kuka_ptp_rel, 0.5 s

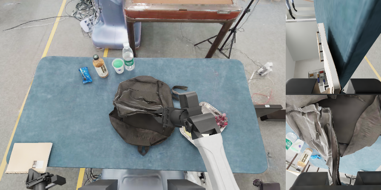R joints 13 99 101 -66 -24 113, 379 -58 255, 30 49 -82, -95 15 -26, 11. L joints 84 115 13 75 55 116, 150 565 19, 87 43 -26, -26 -6 -96, 11. Camera 200 -17 885, 39 1 -92, -1 -100 -1

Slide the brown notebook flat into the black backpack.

R: GRIP(0.0)
L: PTP_REL {A1 -2.70, A2 -19.35, A3 0.93, A4 -13.03, A5 -1.31, A6 -5.71}
L: GRIP(0.0)
